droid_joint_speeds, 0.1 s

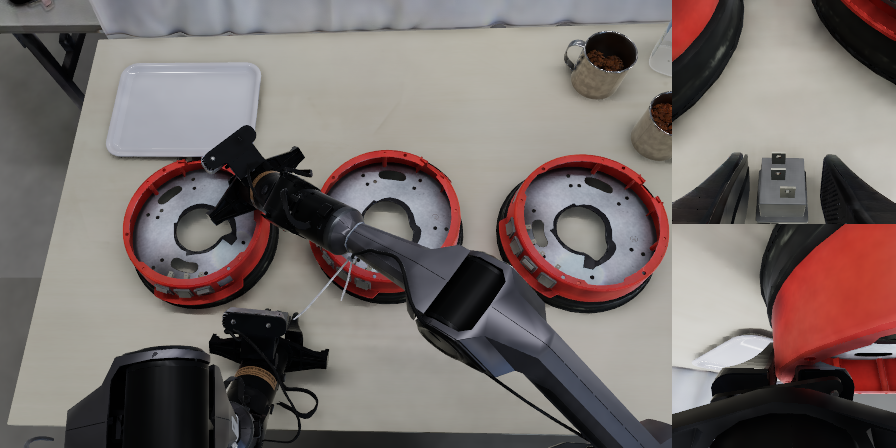R joints 54 147 -121 -20 25 26, 402 223 60, 51 49 -71, -69 72 0, 11. L joints -82 112 -10 -71 -51 -8, 188 149 21, 76 -6 -65, -8 -100 -1, 37. Camera 0 1 853, 38 8 -92, 6 -100 -7

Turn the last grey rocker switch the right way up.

[0.00, 0.00, 0.00, 0.00, 0.00, 0.00, 1.00, 0.02, 0.00, 0.05, 0.12, -0.02, -0.05, 0.69]
